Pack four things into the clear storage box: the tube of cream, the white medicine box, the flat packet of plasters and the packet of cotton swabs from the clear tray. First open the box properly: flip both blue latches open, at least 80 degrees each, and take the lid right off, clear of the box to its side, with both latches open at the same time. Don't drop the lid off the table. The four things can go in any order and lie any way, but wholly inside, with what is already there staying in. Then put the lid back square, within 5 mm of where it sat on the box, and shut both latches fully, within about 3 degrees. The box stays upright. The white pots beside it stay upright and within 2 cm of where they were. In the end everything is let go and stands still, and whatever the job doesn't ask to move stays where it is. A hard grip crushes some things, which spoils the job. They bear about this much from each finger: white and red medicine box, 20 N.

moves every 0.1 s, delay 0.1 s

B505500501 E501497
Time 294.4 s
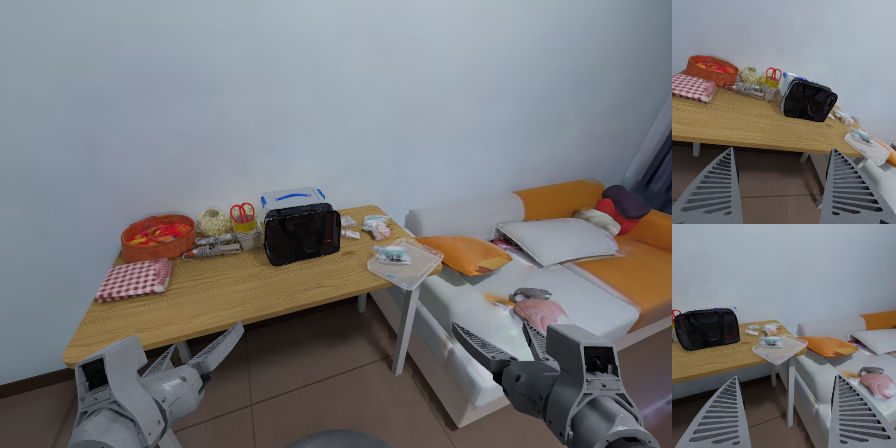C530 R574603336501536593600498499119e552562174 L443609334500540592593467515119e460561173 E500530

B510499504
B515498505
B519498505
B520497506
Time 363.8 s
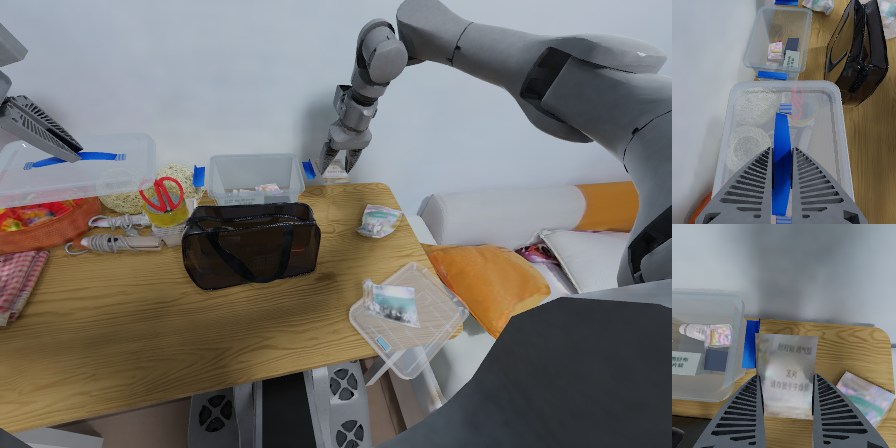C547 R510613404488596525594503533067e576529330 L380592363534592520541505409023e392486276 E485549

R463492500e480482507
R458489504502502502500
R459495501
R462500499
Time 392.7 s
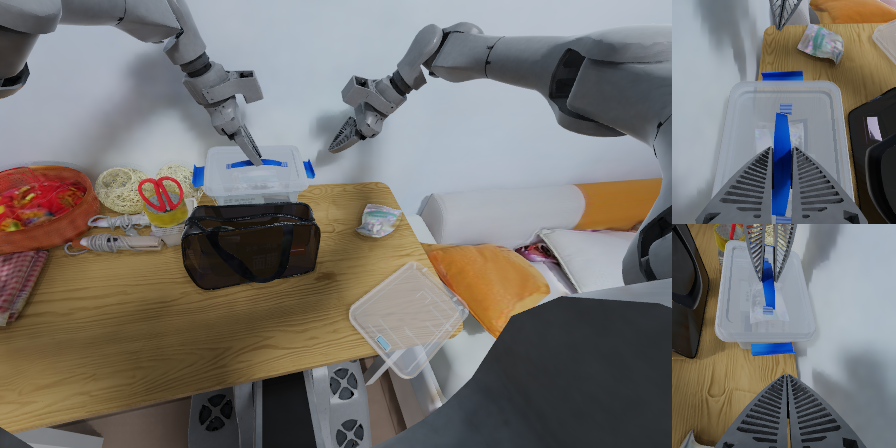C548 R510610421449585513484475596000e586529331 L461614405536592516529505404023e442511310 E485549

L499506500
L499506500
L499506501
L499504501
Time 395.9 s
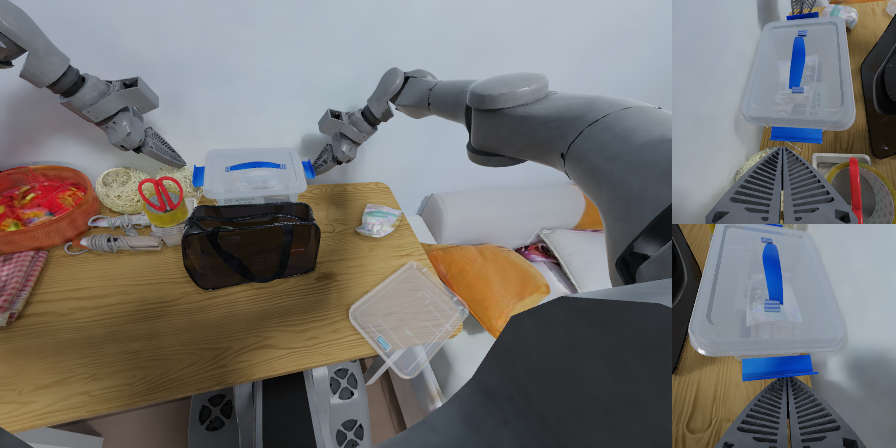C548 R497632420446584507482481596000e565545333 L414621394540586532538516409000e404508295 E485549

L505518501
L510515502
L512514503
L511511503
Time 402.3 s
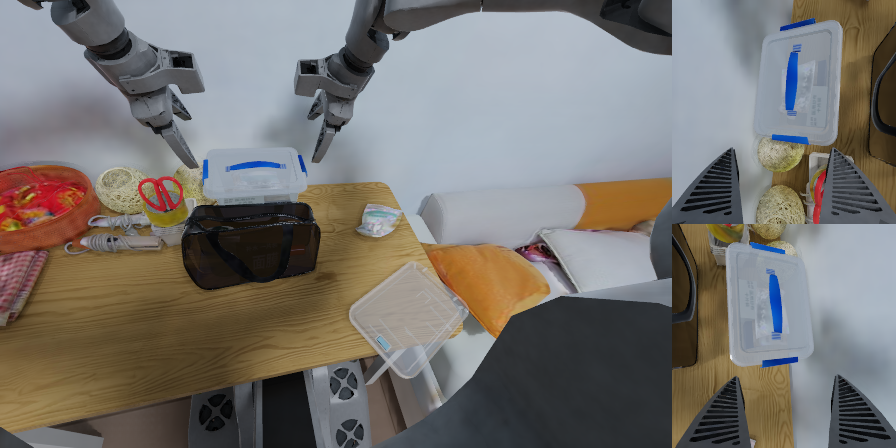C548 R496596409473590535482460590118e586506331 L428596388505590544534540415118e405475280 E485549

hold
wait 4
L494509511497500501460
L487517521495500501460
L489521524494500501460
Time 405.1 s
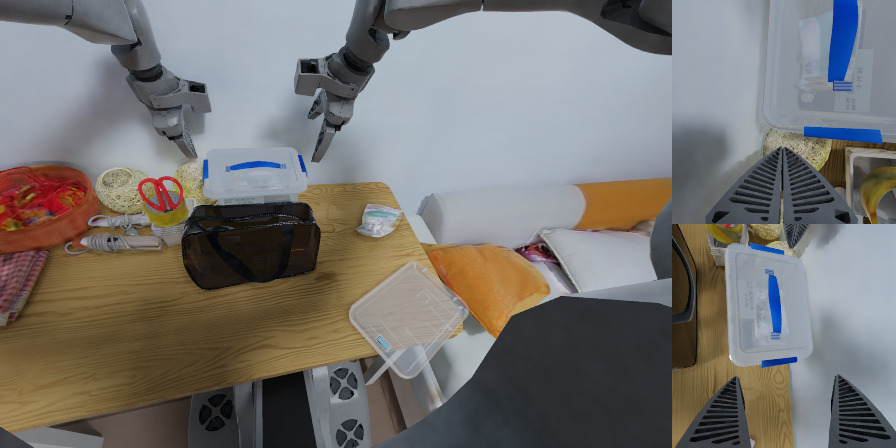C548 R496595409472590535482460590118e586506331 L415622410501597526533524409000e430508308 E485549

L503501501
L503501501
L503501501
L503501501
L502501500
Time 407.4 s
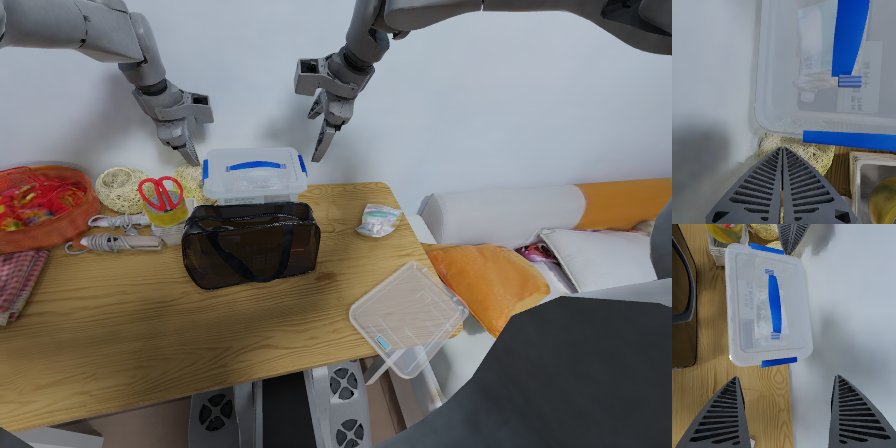C548 R496595409472590535482460590118e586506331 L416629410502596527533525409000e432514309 E485549

L502507499
L501507500
L501505499
L500500500
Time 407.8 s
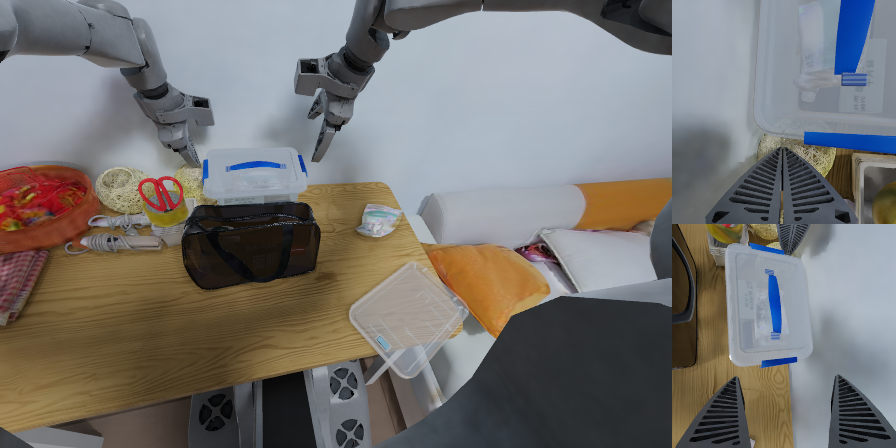C548 R496595409472590535482460590118e586506331 L415630411502596527533525409000e432516309 E485549

L500500500500500500500
L501502500
L500500499
L499500498
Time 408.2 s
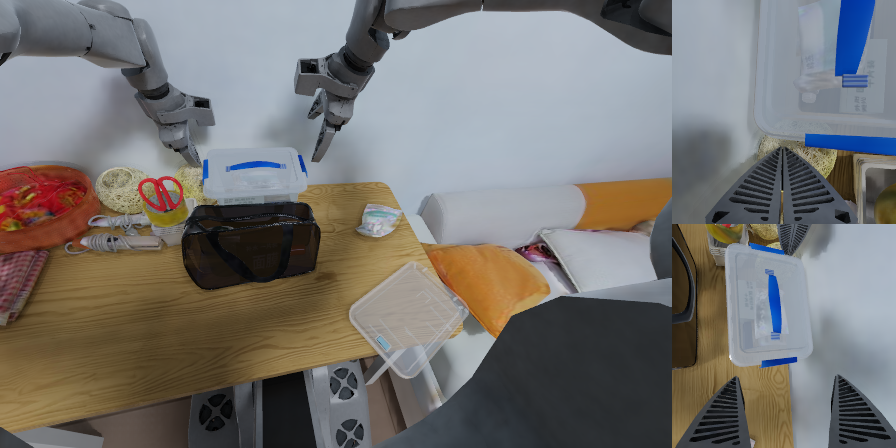C548 R496595409472590535482460590118e586506331 L416630411502596528532526409000e432516309 E485549

L499500498
hold
hold
hold
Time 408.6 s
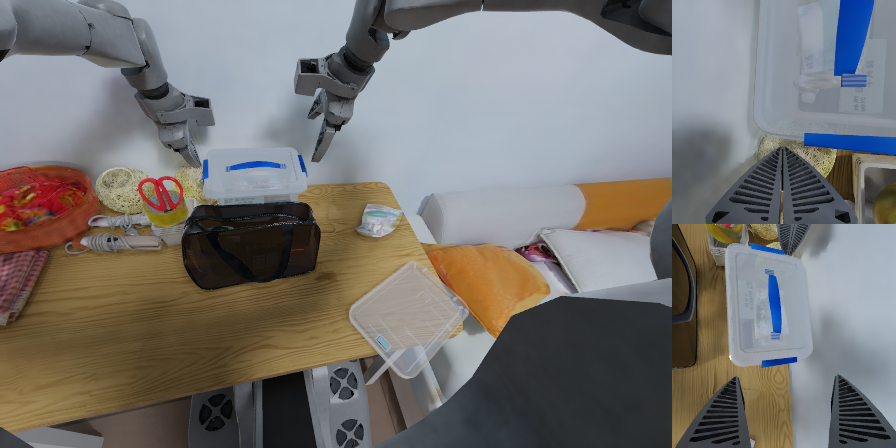C548 R496595409472590535482460590118e586506331 L416630411502596527532525409000e432516309 E485549

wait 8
L497501499
L494501498
L493501497
L494501497
L494501496
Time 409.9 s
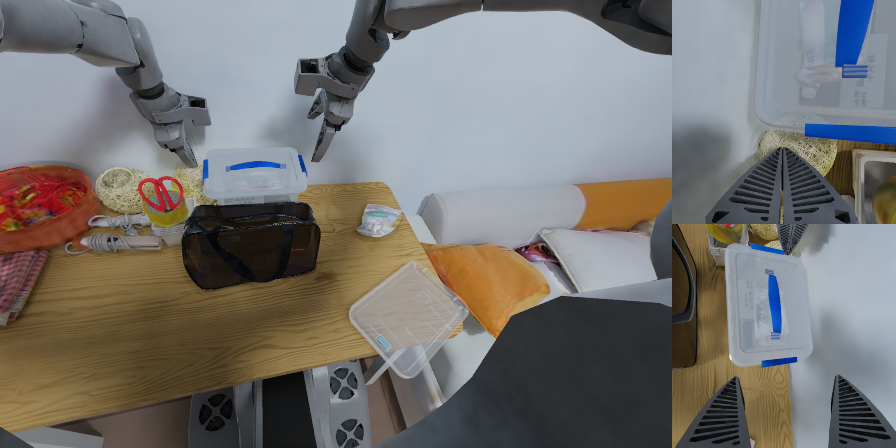C548 R496595409472590535482460590118e586506331 L413630410501596527533525409000e430514309 E485549

L494501496
L494500496
L494500496
L493500496
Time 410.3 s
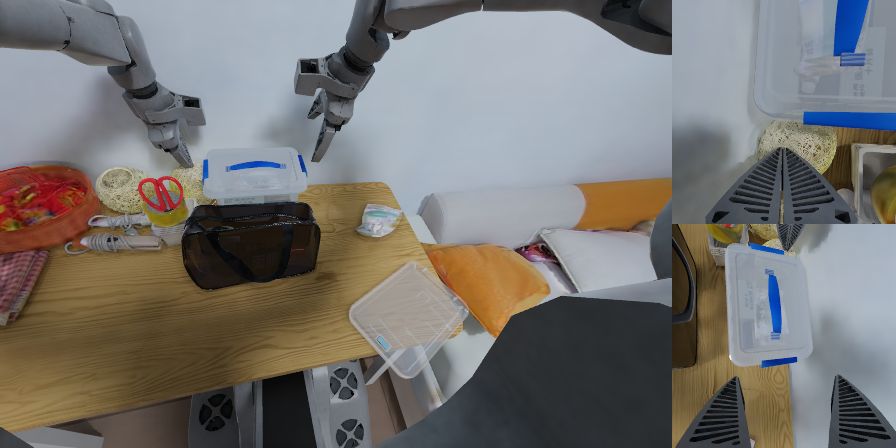C548 R496595409472590535482460590118e586506331 L410629408501596527533525409000e427513308 E485549

L493501496
L493501496
L493501495
L493501495
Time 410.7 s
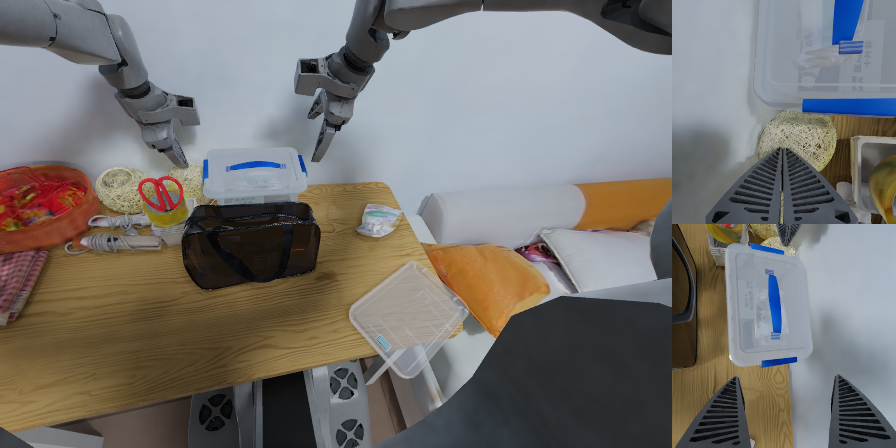C548 R496595409472590535482460590118e586506331 L408629407502596527533525409000e425512307 E485549

L493500495
L492500496
L492500496
L492501496
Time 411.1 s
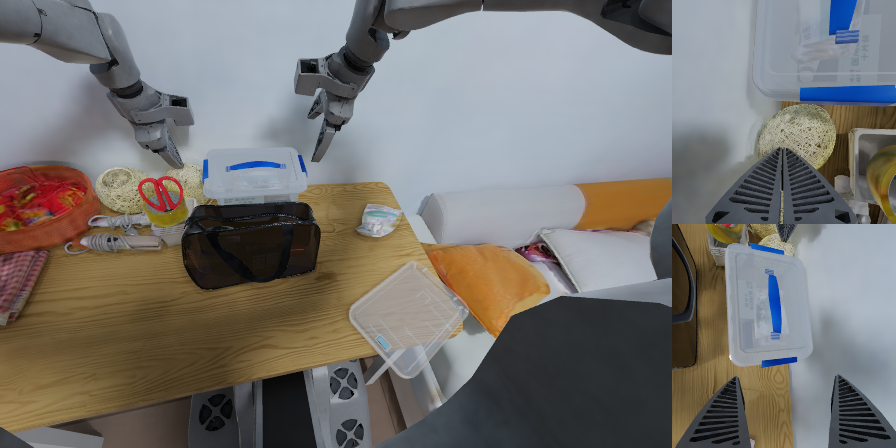C548 R496595409472590535482460590118e586506331 L405629406502596527533525409000e422511306 E485549

L492501496
L491501495
L491501495
L494500496
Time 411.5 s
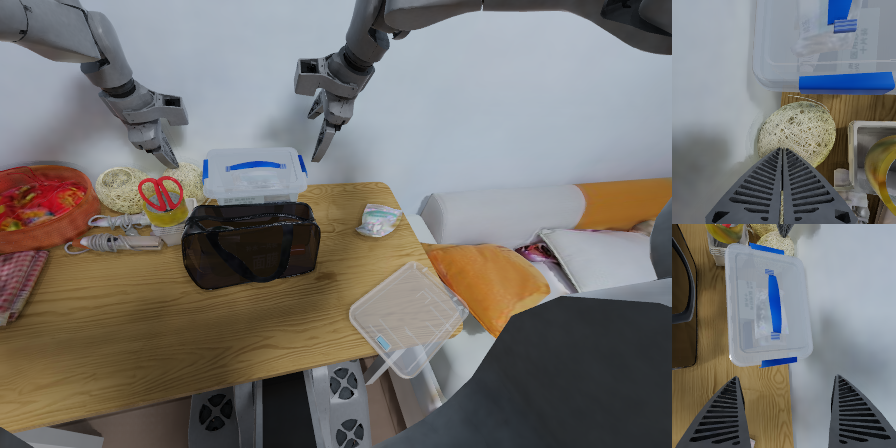C548 R496595409472590535482460590118e586506331 L402628404502596528533525409000e420509305 E485549

L496500497
L495501497
L495501497
L495501497
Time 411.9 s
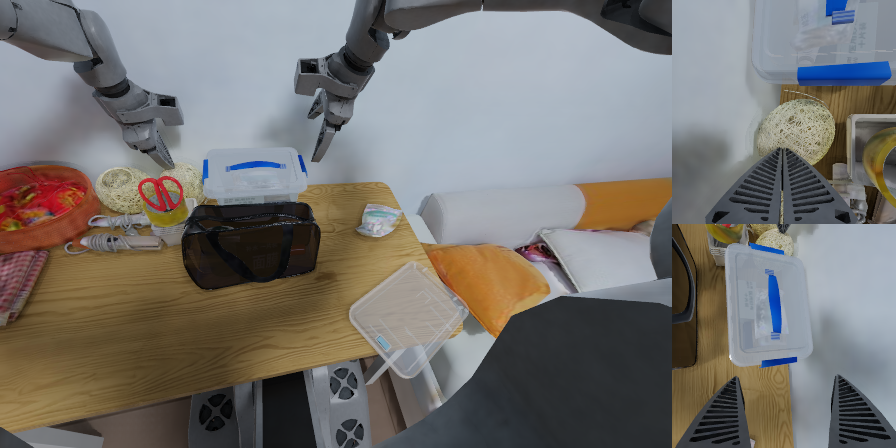C548 R496595409472590535482460590118e586506331 L401628403502596527533525409000e419509304 E485549

L495501497
L495501498
L498501499
L499501499
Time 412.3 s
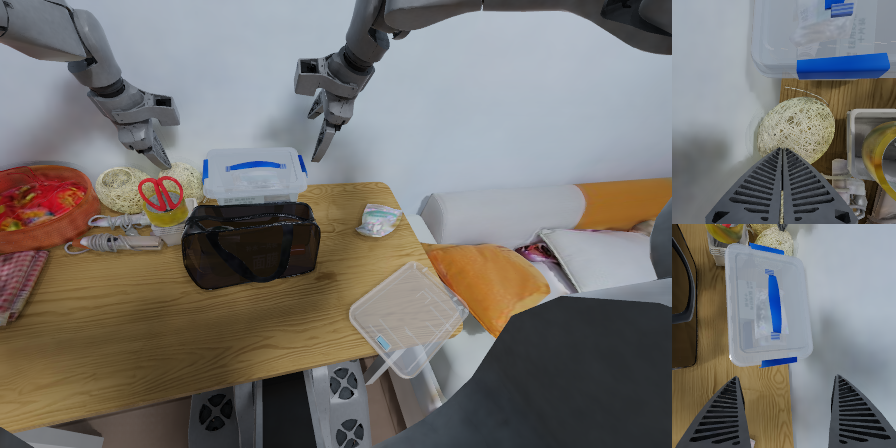C548 R496595409472590535482460590118e586506331 L399628402502596527533525409000e418508304 E485549

hold
hold
L500500500
hold
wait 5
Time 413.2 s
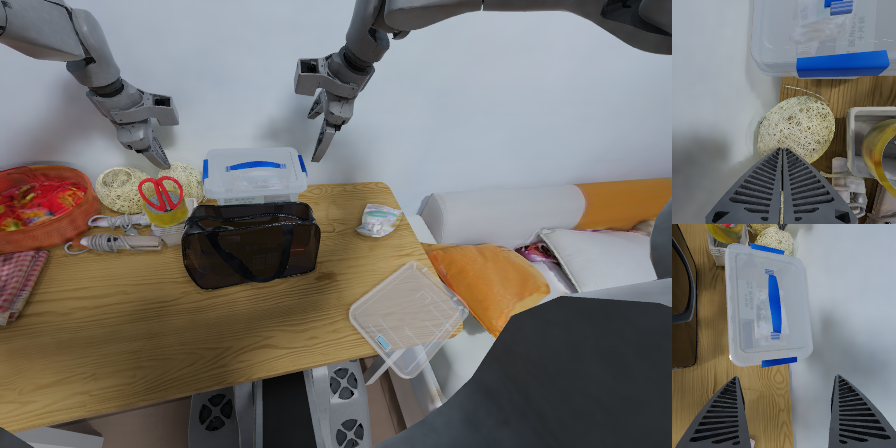C548 R496595409472590535482460590118e586506331 L399628402502596527533525409000e418509304 E485549

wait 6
L498501500
L496502499
L495502499
L494502498
L493502497
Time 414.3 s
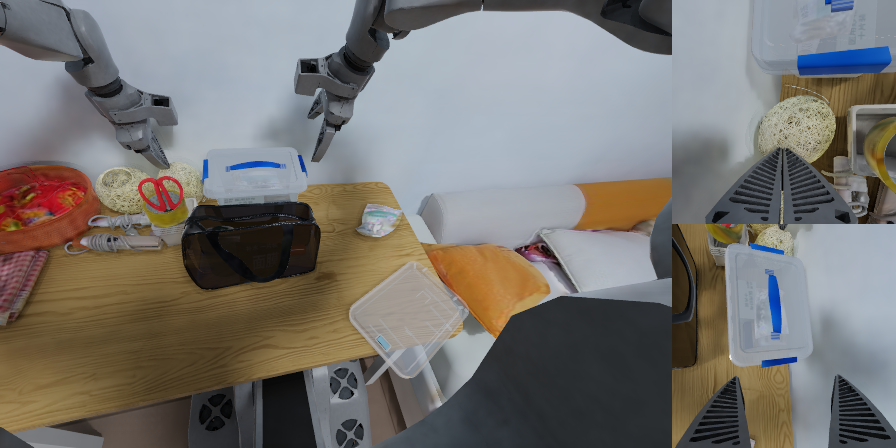C548 R496595409472590535482460590118e586506331 L397628403502596528532526409000e417509304 E485549

L493502497
L493502497
L493502496
L494502496
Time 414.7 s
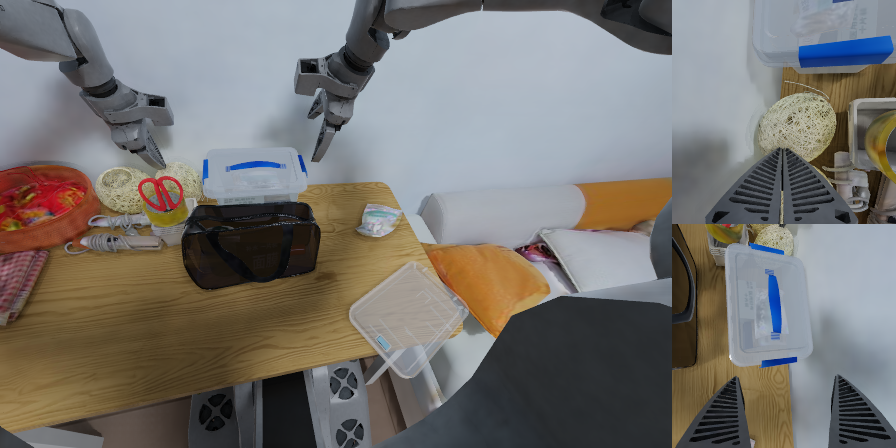C548 R496595409472590535482460590118e586506331 L395628402502596528532526409000e417510304 E485549

L494501497
L497501498
L498501498
hold
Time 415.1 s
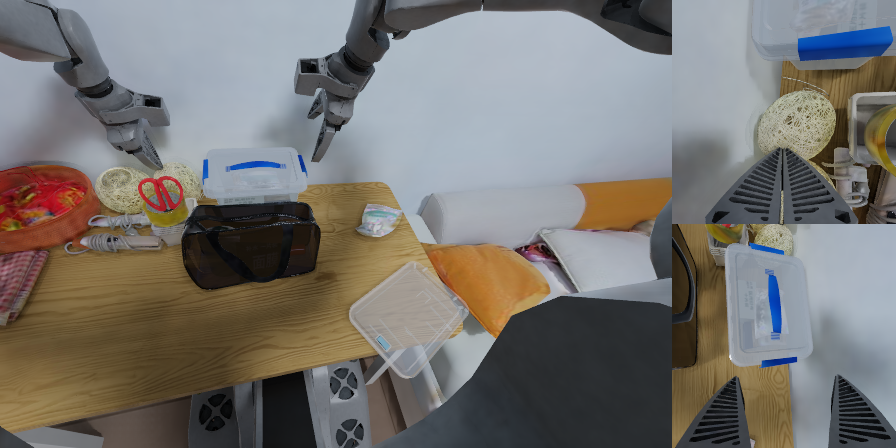C548 R496595409472590535482460590118e586506331 L394628401502596527532525409000e416510303 E485549

hold
L500500500
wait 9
L500499500
hold
L499498500
L499497500
L498495500
L497493500
L497481500
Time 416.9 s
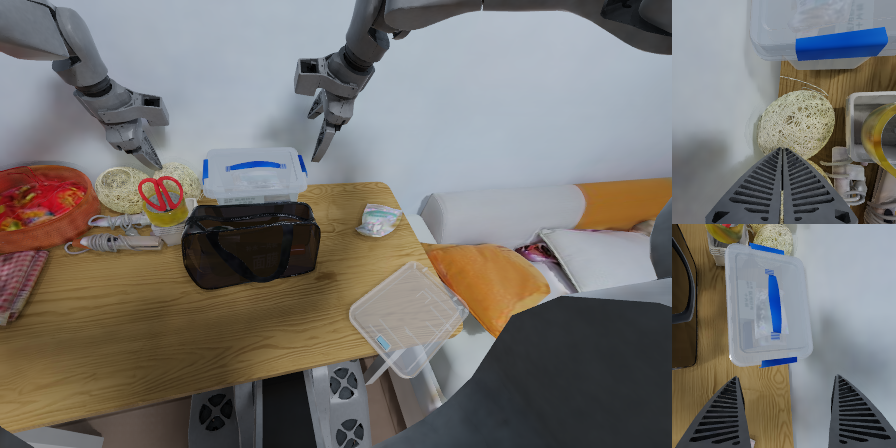C548 R496595409472590535482460590118e586506331 L394628401502596527532525409000e416508303 E485549

L499471500
L501466500
L504466500
L516462497505499500540
